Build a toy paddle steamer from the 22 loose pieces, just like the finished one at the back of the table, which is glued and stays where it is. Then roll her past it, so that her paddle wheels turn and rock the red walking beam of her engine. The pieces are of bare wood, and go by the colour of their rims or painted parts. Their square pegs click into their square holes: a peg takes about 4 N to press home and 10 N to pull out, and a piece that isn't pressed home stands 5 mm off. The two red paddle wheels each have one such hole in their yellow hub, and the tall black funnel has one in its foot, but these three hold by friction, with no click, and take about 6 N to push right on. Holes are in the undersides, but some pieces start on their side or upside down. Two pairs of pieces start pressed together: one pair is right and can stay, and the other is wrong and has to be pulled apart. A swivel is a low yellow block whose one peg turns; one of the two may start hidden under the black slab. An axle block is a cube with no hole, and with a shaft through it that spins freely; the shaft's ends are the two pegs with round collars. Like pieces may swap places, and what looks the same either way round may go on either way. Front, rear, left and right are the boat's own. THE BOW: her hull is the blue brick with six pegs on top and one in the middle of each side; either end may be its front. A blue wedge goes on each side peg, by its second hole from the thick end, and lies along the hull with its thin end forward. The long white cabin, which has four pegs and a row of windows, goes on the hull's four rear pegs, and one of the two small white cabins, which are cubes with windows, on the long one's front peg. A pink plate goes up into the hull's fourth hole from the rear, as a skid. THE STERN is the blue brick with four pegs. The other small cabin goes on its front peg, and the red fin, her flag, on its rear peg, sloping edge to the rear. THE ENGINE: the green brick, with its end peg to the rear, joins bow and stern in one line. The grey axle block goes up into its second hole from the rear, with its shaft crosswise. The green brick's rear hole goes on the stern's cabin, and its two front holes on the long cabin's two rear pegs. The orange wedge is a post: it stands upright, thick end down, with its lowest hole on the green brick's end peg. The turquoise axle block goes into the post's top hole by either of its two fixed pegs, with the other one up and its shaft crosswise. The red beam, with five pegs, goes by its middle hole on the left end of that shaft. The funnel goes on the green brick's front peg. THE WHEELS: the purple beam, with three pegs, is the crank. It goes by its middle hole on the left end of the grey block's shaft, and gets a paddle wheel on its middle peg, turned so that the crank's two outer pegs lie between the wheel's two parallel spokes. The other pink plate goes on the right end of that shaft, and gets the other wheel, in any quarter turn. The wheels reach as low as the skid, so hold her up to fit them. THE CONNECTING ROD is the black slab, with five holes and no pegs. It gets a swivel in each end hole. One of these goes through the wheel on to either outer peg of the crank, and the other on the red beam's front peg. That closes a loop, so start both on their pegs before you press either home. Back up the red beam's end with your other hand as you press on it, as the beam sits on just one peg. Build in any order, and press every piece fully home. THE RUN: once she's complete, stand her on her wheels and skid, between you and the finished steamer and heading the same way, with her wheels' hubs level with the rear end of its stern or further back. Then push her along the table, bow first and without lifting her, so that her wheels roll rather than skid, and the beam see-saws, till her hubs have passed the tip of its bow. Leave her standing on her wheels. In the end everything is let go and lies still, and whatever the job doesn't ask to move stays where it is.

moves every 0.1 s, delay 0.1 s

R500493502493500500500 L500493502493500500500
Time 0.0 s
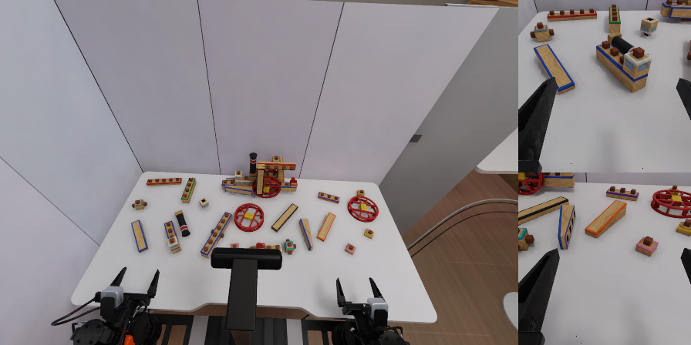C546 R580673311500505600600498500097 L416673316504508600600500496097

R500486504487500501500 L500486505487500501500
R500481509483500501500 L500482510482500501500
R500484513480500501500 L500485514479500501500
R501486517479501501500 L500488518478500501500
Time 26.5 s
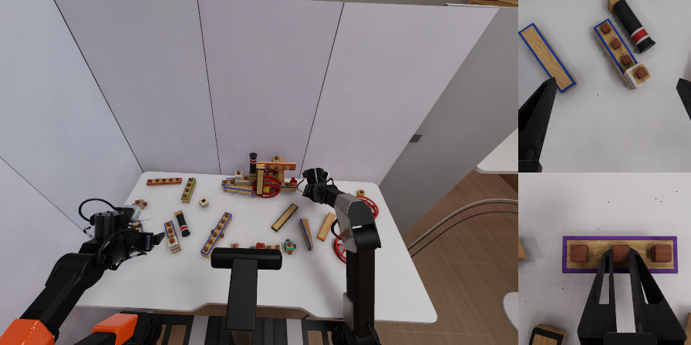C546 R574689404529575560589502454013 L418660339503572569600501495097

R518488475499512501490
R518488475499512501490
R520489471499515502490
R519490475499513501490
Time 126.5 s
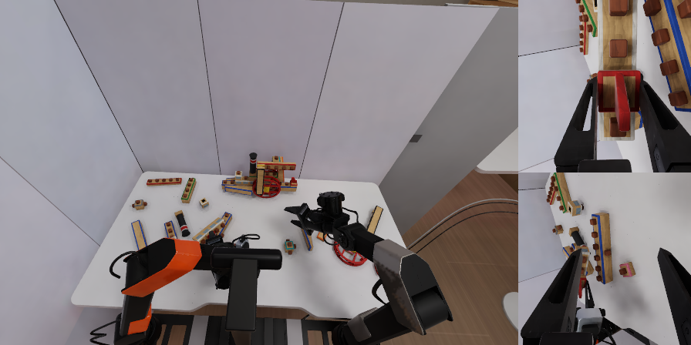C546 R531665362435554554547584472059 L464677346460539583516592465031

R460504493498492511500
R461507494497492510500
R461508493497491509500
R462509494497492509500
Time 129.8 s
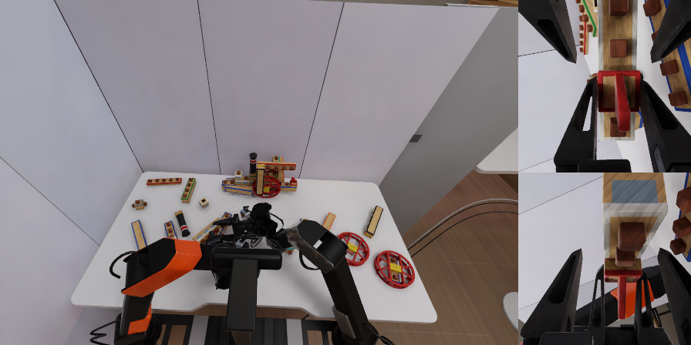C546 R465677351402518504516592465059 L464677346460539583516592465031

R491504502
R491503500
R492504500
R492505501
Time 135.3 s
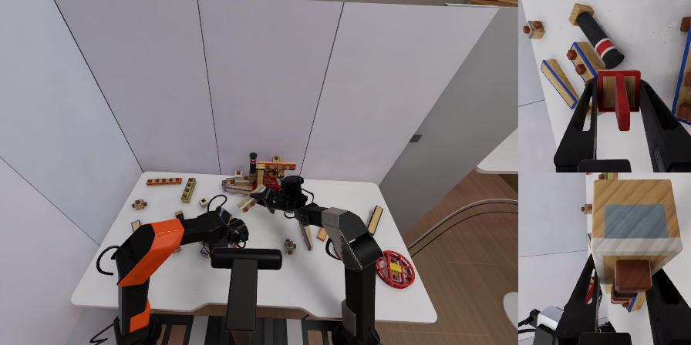C546 R500667382416537541540592500031 L451678352451566556569569479031

R527489504506503495490 L487499505501492493490
R526489502506503495490 L487499505501492493490
R531491500508503492490 L486501506501491491490
R538490499508504490490 L483501507501489490490
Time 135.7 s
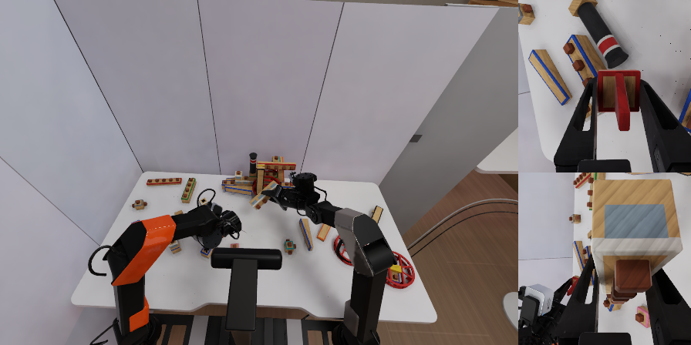C546 R513664383423541548551586507031 L446679354452572550579561488031

R527490500506503494490 L487500505501492493490
R526490497505503494490 L487500506501492493490
R531492495506503491490 L486501506501491491490
R538491494507503489490 L482501508502490490490
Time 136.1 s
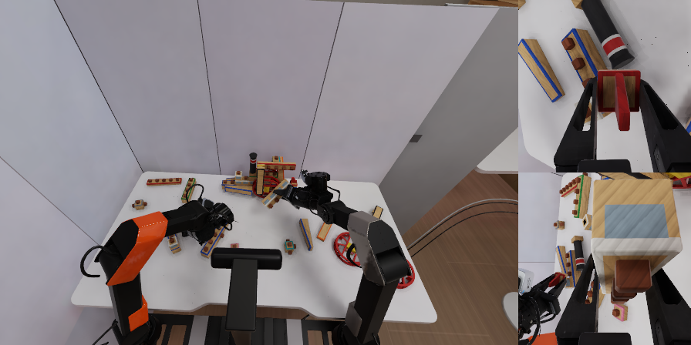C546 R523662383428545553559580512031 L442680355454576546584554496031

R526491496506502493490 L487499505502493493490
R525491493505503493490 L486499505503492493490
R530493490505502490490 L486501506503491491490
R537492488506503489490 L481501508503489490490
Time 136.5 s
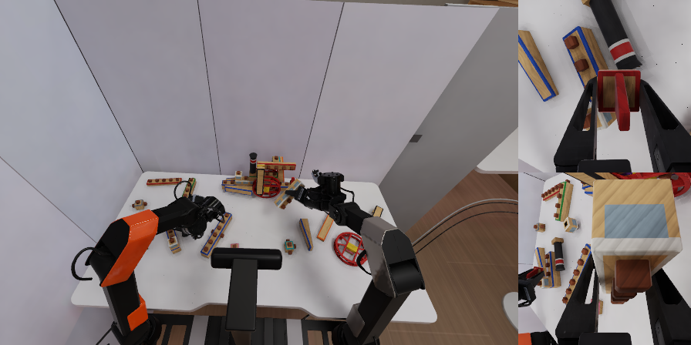C546 R534659381435549559568571516031 L437680357457580543589545505031

R525492493505502493490 L486499506502493493490
R523493489504502492490 L486499506503493493490
R529496485504502489490 L485501506503491491490
R535493482505502488490 L481501507504489490490
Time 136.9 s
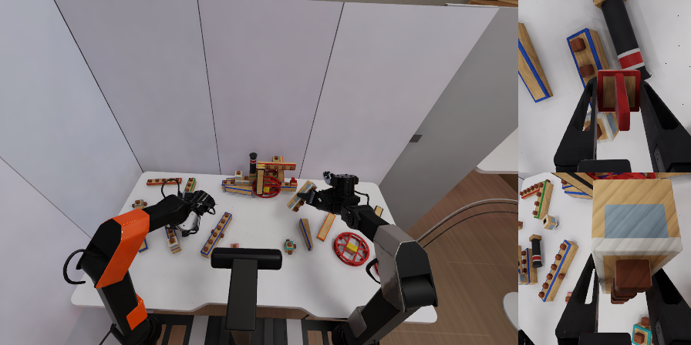C546 R547657376445554563579559519031 L432681360462583540593534517031

R523493488504502493490 L487499505503493494490
R521494486503502492490 L486499505504493494490
R526497481503501489490 L485501507504492491490
R532496477504501487490 L480501508505490490490
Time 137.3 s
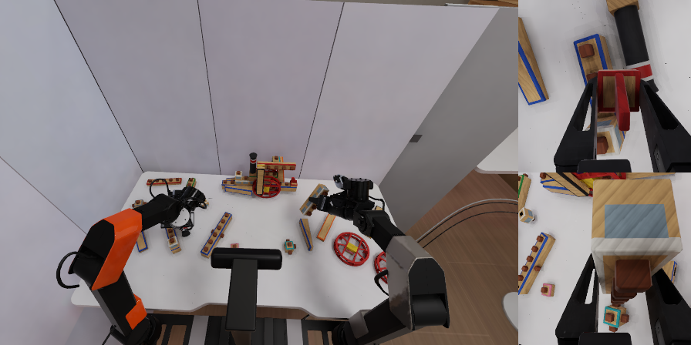C546 R557656370453558566586547520031 L427682362467586540593524526031

R521495485503501492490 L485499506504493494490
R518496483502501492490 L486500505504493494490
R522499477502501489490 L485502507505492492490
R528498472502501487490 L480503508506490491490
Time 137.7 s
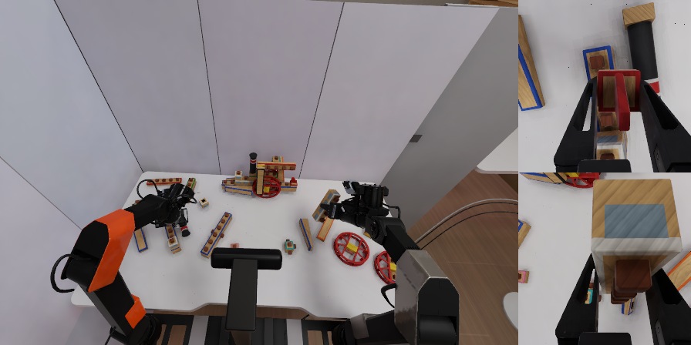C546 R565655364460561568591536521031 L423683364471586541593515535031

R517497481502501492490 L486501505504493494490
R515498480501501492490 L489502503503495496490
R518500474501500488490 L492505503503496496490
R521501470500500487490 L491508503503496496490
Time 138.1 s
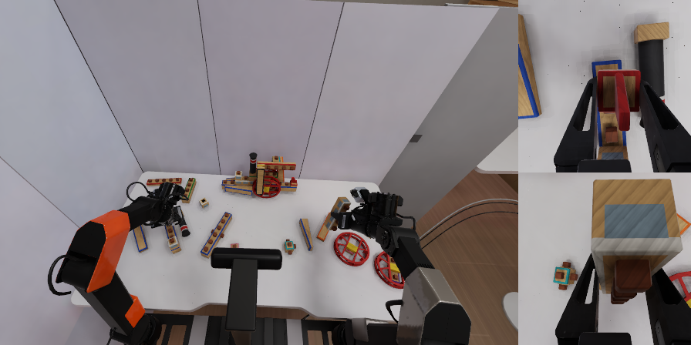C546 R573655354470566569595521522031 L418685366474587543590506543031

R514499479501500492490 L493505502502497498490
R510499482501501494490 L495503501
R509502483500500493490 L498502501
R508502483499500493490 L498503501501499498490
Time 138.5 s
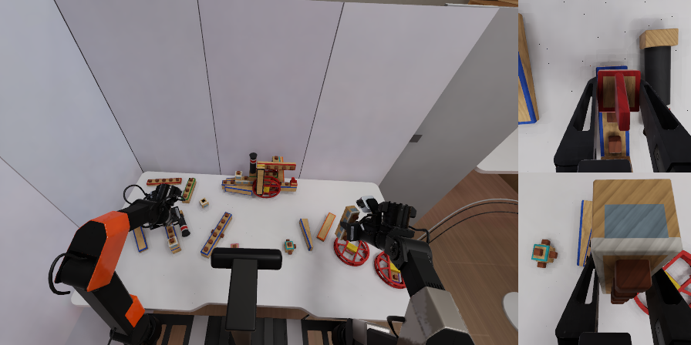C546 R578655347477568570597510522031 L417687367475586544589504544031

R507501486499500495490 L498502501
R505501489500500496490 L497502500
R504502491500500496490 L498501501
R503502491500499496490 L498501501
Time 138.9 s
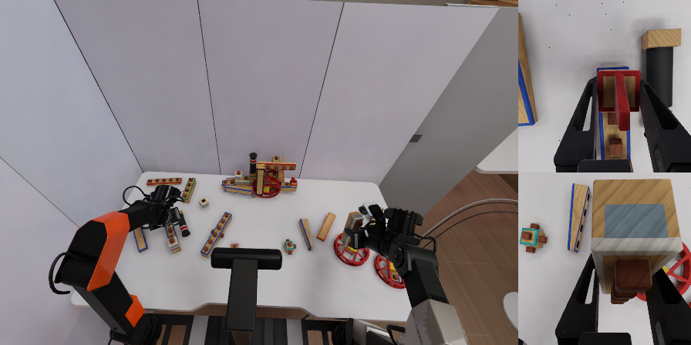C546 R580655343480569569597505522031 L416688366476587544589503545031

R504502492499500497490
R504501492499500497490 L499501501500498499490
R504502493 L499501501
R503501496
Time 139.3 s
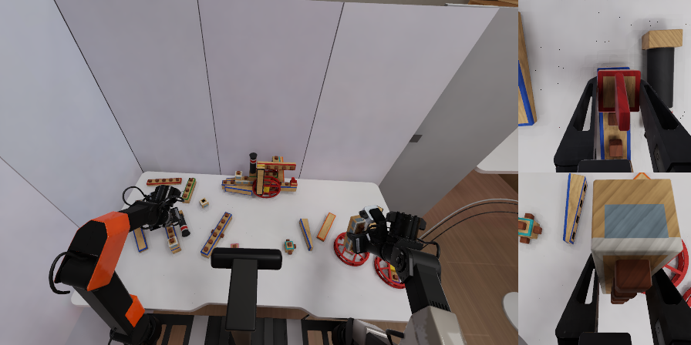C546 R581656339483571569597501523031 L416688367476587544589502546031

R501501498
hold
hold
hold
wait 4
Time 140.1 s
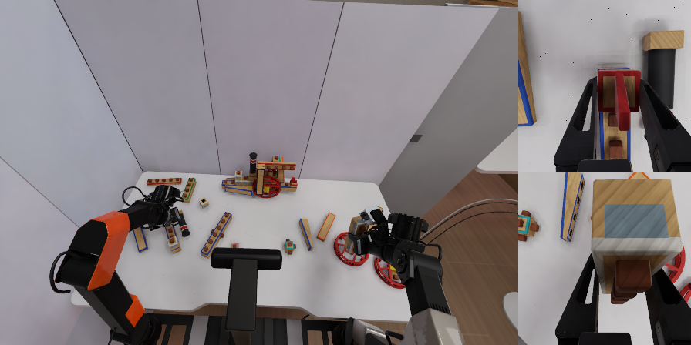C546 R582655339484571569597500523031 L416688367476587543589502546031

L499502499501499500490
L498505499501498499490
L498505498
L499502499
hold
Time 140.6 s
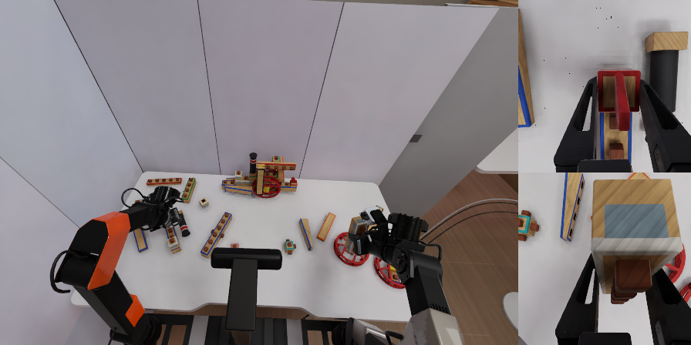C546 R582655339484571569597500523031 L416689367476587544588501548031

hold
L500501500
L500502500
L500504500
L500506499
L500506499
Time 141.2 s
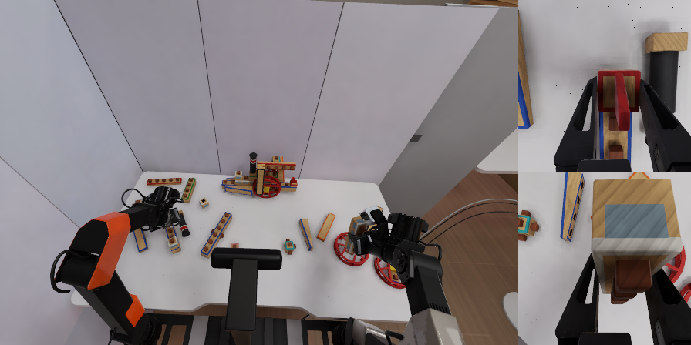C546 R582655339484571569597500523031 L416690367476586544588500548031

L500506499
L500505499
L500505499
L500505499
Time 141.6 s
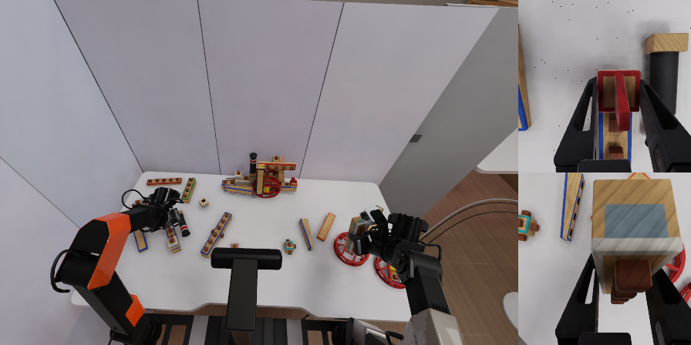C546 R582655339484571569597500523031 L416690367476586545588499548031

L500505498
L500505498
L500505498
L500505498
L500505498
L500505498
L500505498
L500505498
L500505498
L500505498
L500504498
L500504497
L500503497497500501490
L499502496497500502490
L500504497
L500505497
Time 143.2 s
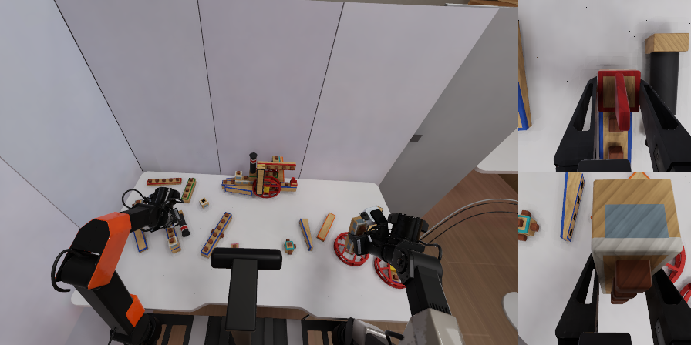C546 R582656339484571569597500523031 L416690367475586545588500548031

L500505497
L500505497
L499505497
L499505497
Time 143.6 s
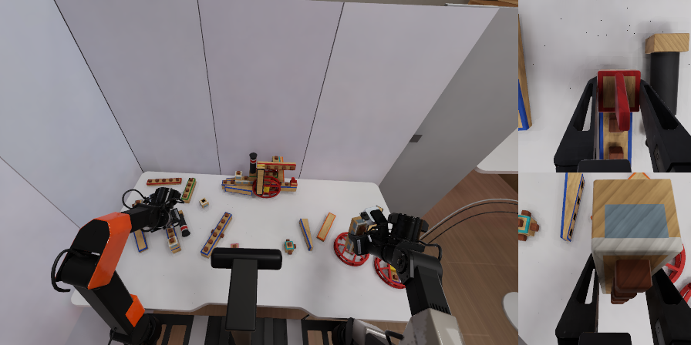C546 R582656339484571569597500523031 L416690367475586545588500548031

L500505497
L500505497
L500505497
L500505497
L500505497
L500505497
L500505497
L500505497
L499505497
L499504497
L500504496
L500503495
L500502495498500502490
L500504495
L500506495
L500503498
hold
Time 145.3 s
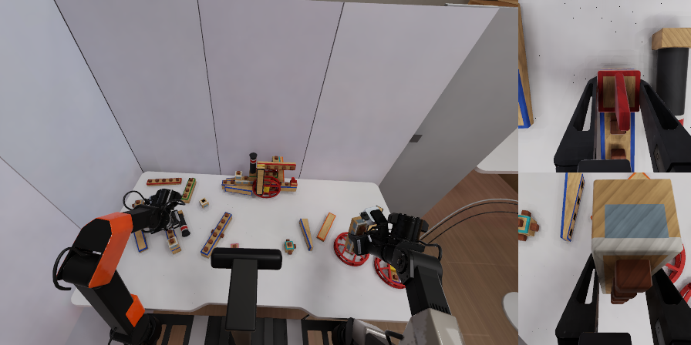C546 R582656339484571569597500523031 L415692366473586543587502549031

hold
hold
L501502498
L501505496498501500490
L501507495
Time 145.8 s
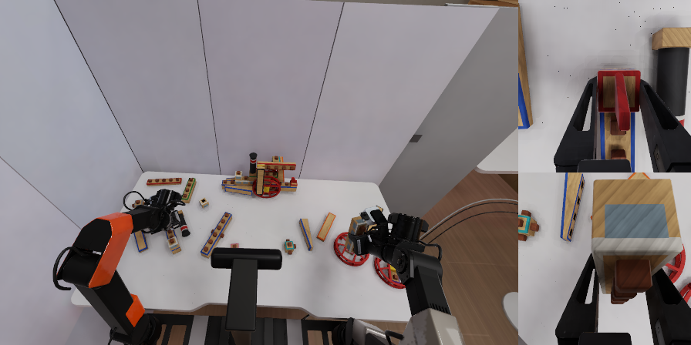C546 R582656339484571569597500523031 L415692366473586544587502549031

L500509494497500500490
L500510493496500499490
L500511492495501500490
L501513491494501500490
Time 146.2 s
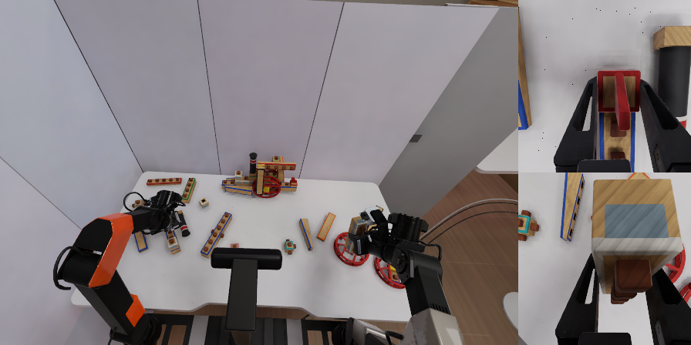C546 R582656339484571569597500523031 L415693366473586544587502549031

L501516490494500499490
L501516490494500499490
L501515490493501500490
L501515490493501500490
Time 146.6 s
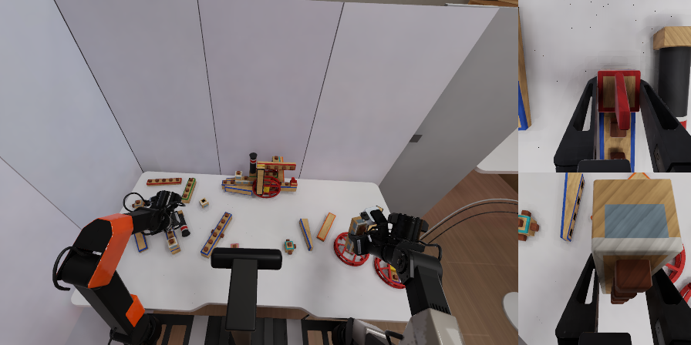C546 R582656339484571569597500523031 L415693366473585544587502549031

L501515490493501500490
L501515490493501500490
L501515490493501500490
L501511493494500500490
L500506496496500500490
L500502498497500500490
L500498501499500500490
L501498500
